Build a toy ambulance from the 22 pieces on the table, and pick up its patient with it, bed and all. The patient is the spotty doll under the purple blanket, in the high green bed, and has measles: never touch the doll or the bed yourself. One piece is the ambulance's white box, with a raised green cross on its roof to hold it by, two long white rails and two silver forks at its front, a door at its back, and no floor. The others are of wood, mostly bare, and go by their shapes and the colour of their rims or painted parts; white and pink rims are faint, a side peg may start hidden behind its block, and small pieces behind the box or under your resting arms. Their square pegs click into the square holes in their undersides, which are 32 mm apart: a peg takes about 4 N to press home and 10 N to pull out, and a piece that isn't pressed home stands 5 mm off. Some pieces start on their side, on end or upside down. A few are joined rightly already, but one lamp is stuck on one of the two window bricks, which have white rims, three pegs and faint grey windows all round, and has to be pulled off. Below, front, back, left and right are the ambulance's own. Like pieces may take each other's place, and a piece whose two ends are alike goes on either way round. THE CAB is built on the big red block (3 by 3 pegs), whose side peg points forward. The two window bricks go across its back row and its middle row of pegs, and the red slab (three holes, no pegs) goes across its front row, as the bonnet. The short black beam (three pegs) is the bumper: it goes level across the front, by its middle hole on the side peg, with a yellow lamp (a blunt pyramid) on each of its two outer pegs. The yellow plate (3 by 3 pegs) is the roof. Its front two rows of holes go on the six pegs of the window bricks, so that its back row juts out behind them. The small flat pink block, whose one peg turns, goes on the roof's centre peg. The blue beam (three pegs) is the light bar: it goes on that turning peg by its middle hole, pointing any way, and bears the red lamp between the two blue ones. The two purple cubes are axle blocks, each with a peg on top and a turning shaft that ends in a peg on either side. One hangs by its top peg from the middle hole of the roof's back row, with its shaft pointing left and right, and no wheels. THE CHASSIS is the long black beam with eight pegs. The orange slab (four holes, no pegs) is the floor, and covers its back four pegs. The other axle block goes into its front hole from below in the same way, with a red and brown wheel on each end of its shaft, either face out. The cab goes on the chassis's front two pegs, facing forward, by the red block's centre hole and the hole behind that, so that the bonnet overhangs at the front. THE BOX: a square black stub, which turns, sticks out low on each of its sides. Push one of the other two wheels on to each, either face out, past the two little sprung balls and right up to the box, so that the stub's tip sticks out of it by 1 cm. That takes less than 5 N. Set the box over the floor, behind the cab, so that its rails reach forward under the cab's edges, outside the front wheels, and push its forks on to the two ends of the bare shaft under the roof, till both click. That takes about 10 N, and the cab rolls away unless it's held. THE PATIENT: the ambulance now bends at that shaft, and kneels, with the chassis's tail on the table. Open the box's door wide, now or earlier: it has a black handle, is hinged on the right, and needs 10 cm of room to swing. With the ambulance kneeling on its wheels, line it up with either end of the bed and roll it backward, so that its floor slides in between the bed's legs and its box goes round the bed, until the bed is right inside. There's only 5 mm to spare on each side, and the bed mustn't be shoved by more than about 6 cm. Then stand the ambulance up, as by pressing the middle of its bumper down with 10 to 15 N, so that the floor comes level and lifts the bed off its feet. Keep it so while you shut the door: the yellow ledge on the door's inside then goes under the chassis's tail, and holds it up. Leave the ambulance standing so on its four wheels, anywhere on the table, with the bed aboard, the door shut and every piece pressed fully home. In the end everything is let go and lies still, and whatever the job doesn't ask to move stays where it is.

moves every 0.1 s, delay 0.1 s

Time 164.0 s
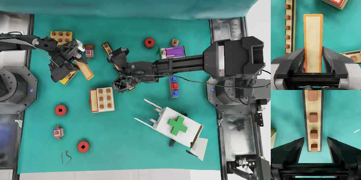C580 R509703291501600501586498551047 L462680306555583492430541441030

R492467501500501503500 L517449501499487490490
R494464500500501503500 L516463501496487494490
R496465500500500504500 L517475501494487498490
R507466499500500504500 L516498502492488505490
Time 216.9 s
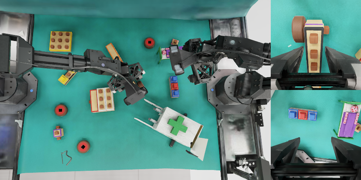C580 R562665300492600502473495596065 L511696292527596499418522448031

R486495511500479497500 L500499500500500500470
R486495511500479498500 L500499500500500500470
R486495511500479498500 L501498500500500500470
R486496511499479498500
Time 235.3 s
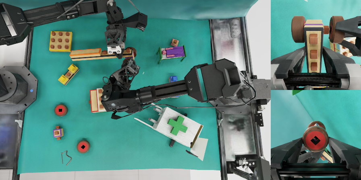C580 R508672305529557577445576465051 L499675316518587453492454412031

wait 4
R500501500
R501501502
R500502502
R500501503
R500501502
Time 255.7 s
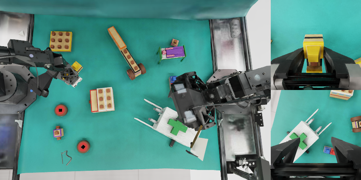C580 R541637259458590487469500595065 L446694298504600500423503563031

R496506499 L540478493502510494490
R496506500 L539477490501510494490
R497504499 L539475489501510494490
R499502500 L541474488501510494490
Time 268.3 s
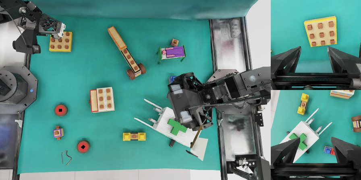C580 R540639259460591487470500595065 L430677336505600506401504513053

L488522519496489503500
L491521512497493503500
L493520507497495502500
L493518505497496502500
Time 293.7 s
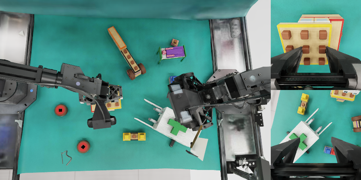C580 R540639259459591487470500595065 L483683273500600499401500488045

hold
L500502501
L500504501
L499505500
L498506500
L497509501
L496511501500500502490
L495513500
L495514500500500503490
L494517501500500504490
L493518500500500504490
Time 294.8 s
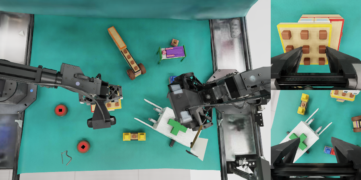C580 R540639259459591487470500595065 L483684273500600499401500488045

L492520500501500505490
L490523501501500506490
L490524502501500506490
L489526501501500506490
L487528501501500507490
L486529501501500508490
L500500500500500500490
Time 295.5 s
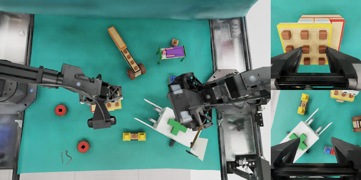C580 R540639259459591487470500595065 L483685273500600500401500488045

L500500500
L499502500
L498501500
L498500500
L498499500
L498499500
L502484500500499499490
L505470500500498497490
L508465500500498495490
L504469500500492495490
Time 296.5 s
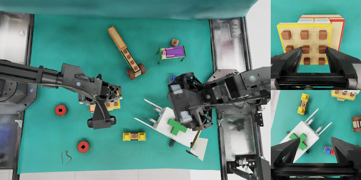C580 R540639259460591487470500595065 L483681273498600500401498486045

L496478501500487497490
L492484501500482498490
L491487501500480498490
L490490501500479498490
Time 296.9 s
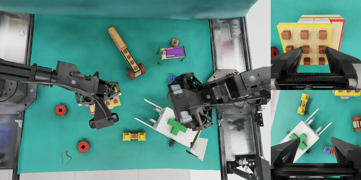C580 R540639259460591487470500595065 L481678273498600500405498469045

L491489501500479497490
L491490501500479497490
L491491500500479497490
L491492500500479498490
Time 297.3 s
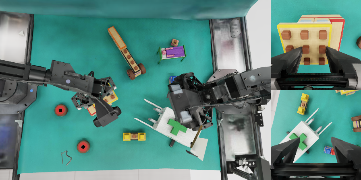C580 R540639259460591487470500595065 L476678274498600500419498442045

L490492500500479498490
L491492500501479498490
L491492500501479498490
R487506492500502498500 L492492500501480497490
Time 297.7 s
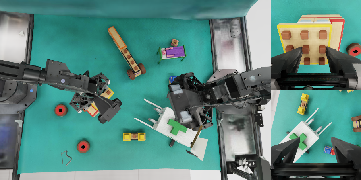C580 R540639259460591487470500595065 L473678274497600500436498424045

R476510485499503495500 L492492500501482497490
R476509484499503495500 L495492499500487497490
R477512482500503494500 L495493499500489497490
R477518481500504493500 L495494499500488498490
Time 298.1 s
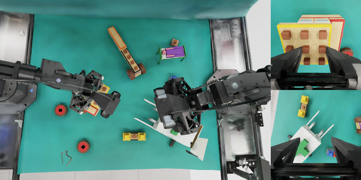C580 R533643255465593489475503597065 L470678275497600501455499411045

R476522480500504492500 L495493499501487498490
R477524480500504492487 L495493499501486498490
R478526479501504492487 L495493499501487497490
R479526479501504492492 L494494499500487498490
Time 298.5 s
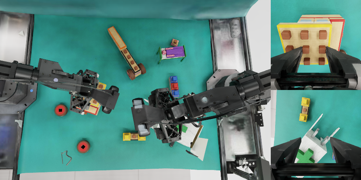C580 R525653249475596491482505598053 L468678275496600501472500404045

R480528479501504492500 L495494499501488497490
R482529480501504493500 L495494499501489497490
R483528480501504493500 L496494499500489497490
R485529480501504493500 L499481499500494493490
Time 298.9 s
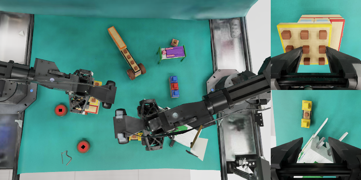C580 R518665243486599494489504599052 L465678275496600501488500401045

R487530480502504494500 L502467500499497488490
R488530481502504494500 L504459500499500486490
R490530482502503495500 L503456500499500484490
R492530484502503495500 L501454500499500484490
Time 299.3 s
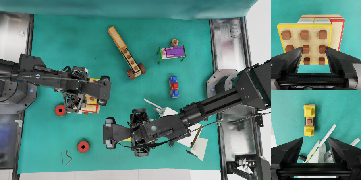C580 R514679238495600497495502600052 L466668275509600499490500401045

R493526486501503496500 L501456500498500484490
R495522489501502498500 L501472500499500490490
R495517491501501499500 L501487500500500495490
R496514493 L502496500
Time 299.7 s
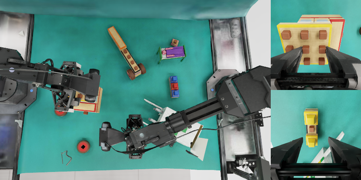C580 R513690236501600500499500600052 L465659275520598498490500400045

R497510493 L502497501
R497504494 L502497501
R500502495500500501500 L502497500
R503501497 L502495500
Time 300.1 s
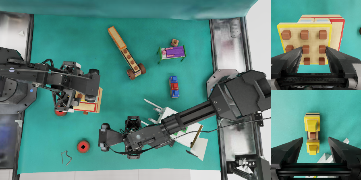C580 R512694235501600500499500600052 L465659275520598498490500400045

R503501498500500500500 L502496500
R506503499 L503495500
R506502499 L502495500
R504498499 L502496500
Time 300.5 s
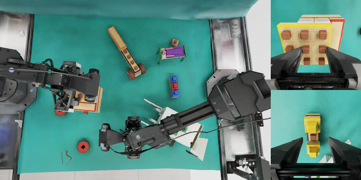C580 R513696235501600500500500600052 L465659275520598498490500400045

R502494499 L501497499
R502494500 L501498499
R501494499 L501498499
R501494498
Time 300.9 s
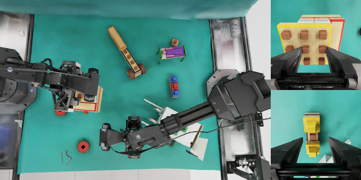C580 R513696235502600500500500600052 L466658275521598498490501400045

R500494499
R500493499
R501494498
R500494499
R499494499
R500495498
R500495498
R499495498
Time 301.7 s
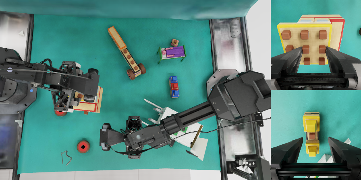C580 R513696235502600500500500600052 L466658275522598498490501400045

R500496499
R499498500
R500499500
hold
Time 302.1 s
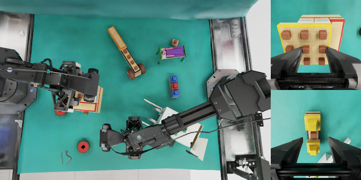C580 R513694235501600500499500600052 L466658275522598498490501400045

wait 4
R503505497 L512497501496498503490
R504509493500499501500 L524492501492497506490
R505513494 L533495505488496509490
R504515497 L534501510485495511490
R503518500 L534505512483495512490
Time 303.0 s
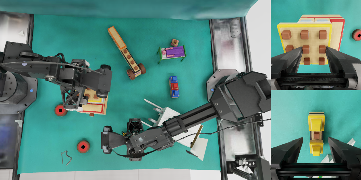C580 R514696232499600499498501600052 L474655274515598489493490401045

R502522502 L534506514481496511490
R503525503 L534506516480497509490
R504525503502501498500 L535504518479497507490
R504522504502501498500 L533504521478498505490
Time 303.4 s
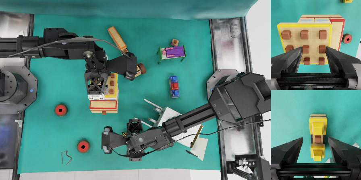C580 R513700232498600499499501600052 L487657280503594466500466406045

R503520504501501497500 L532504524477499504490
R504517504501500497500 L529504528477500502490
R504515504501500497500 L528504530477500500490
R504513504501500497500 L523503531478500497490
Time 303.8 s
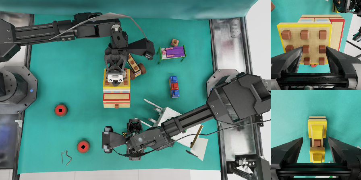C580 R513701232498600499499501600052 L499660288499583444503444417045

R504512504502500497500 L519502531480500496490
R504512504502500497500 L508501519486500498490
R504511504 L500501507491500500490
R503509503 L497499499495501500490
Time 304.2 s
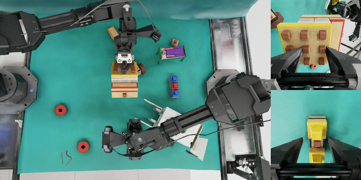C580 R514703232499600500499500600052 L503663297501573432504432427045

R502506503 L498497496496502499490
R501503502500500499460 L498496496497501499490
R501501502500500500460 L499497497497501499490
R500501502500500500462 L499496497497501499490
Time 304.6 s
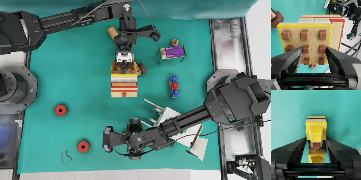C580 R514704233500600500499500600035 L503663297500573431504431427045

R500501501500500500470 L499496497497501499490
R500501500500500500470 L499497498
R500500501500500500470 L499497499
R496485499499500502490
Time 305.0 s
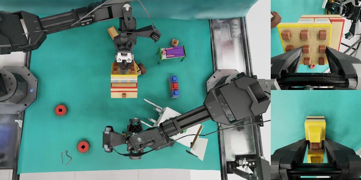C580 R514704233500600500499500600031 L502662296500571430503430429045

R492472499499500503490
R491466498499499504490
R485458502503497505490
R483455508508495505490
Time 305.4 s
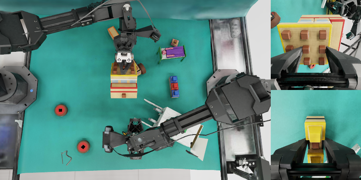C580 R514700234501600503498497600031 L502662296500571430502430429045

R482459515513493503490
R481462520517493503490
R481462521518494503490
R482462522518495503490
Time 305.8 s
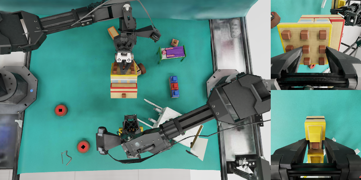C580 R509689242500597522491478597031 L502662296500571430502430429045

R487471513513496502490
R488469512513497503490
R488466515514498503490
R489467512512499503490
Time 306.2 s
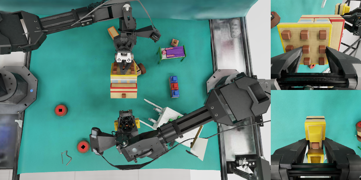C580 R506681248498593537489463592031 L502662296500571429502430429045

R490465512513501503490
R491461515515502504490
R492464513513501504490
R495463512513502504490
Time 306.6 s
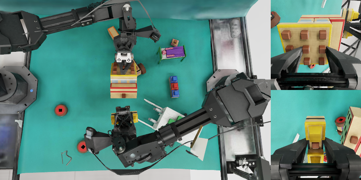C580 R504669255498584554491446584031 L502662296500571429502429429045

R496462512513503504490
R497464510512504504490
R498472512509503504490
R500480513507503504490
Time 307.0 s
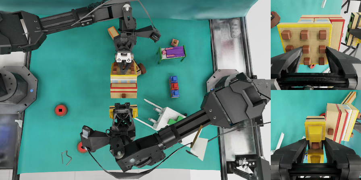C580 R503661260499577564494436577031 L502662296500571429502429429045

R500484514506503504490
R501485514505503503490
R502486513504503503490
R501487511503503503490
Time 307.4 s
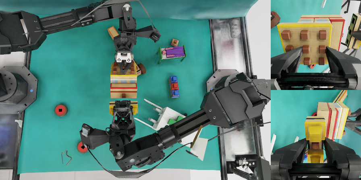C580 R503659263499572569496431572031 L502662296500571429502429429045

R501489510502502504490
R500492509501501504490
R500491507500501504490
R499491506500501504490
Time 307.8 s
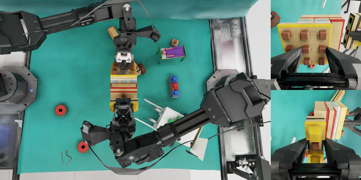C580 R504660266501570571496429570031 L502662296500571429502429429045

R499491504500502503490
R500491503500501503490
R500490503500501503490
R499489503500501504490
R499489503500501504490
R500489502500501503490
R499489503500501503490
R499489503500501503490
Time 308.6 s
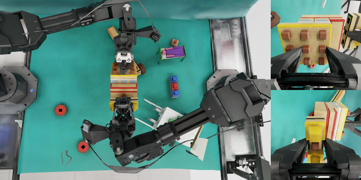C580 R503660266500570571496429570031 L502662296500571429502430429045

R499491502500501503490
R500494501
R500498499
hold
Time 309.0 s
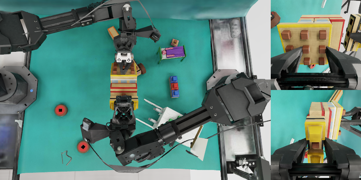C580 R503658267500570571499429570031 L502662296500571429502430429045

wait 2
R499500500500500502490
R498502502
R499502503
R500505504
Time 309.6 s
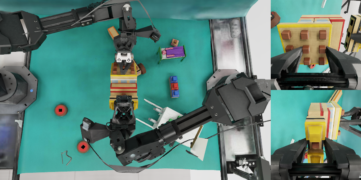C580 R503658267498570571500429570031 L502662296500571429502430429045

R501506505
R501506505
R501507507
R501507506
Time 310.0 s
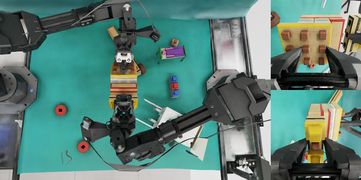C580 R503659268498570571500429570031 L502662296500571429502430429045

R501505504
R501504503
R502503501
R502502501
